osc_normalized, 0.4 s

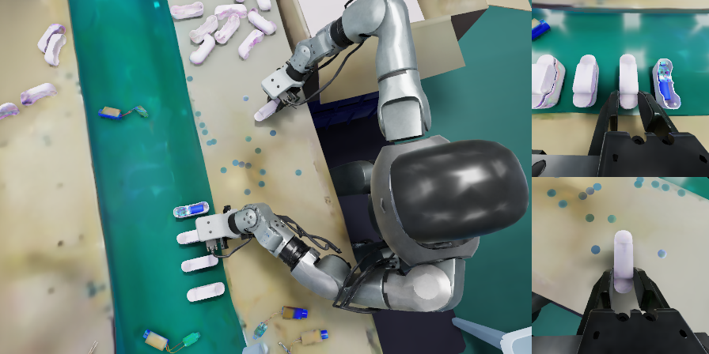R 185 -322 36, 49 29 -82, 51 -86 0, 25. L 400 -22 31, 75 3 -66, 6 -100 2, 25. Camera 266 48 864, -3 -21 -98, -99 16 0

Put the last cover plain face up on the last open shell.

[0.288, 0.215, 0.065, -0.003, -0.006, -0.192, 1.00, -0.001, 0.002, -0.001, 0.000, 0.000, 0.000, 1.00]
